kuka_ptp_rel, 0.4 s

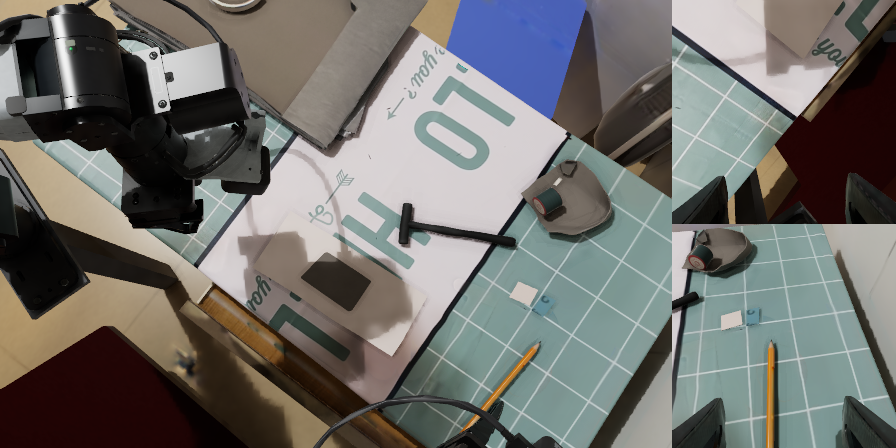R joints 18 69 30 5 5 4, 341 -216 122, 81 16 -56, 20 -98 0, 58. L joints -23 81 70 -75 14 7, 208 174 154, -5 -25 -97, -50 -83 24, 58. Camera 253 -23 822, 9 13 -99, 81 -59 0

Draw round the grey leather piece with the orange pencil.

END
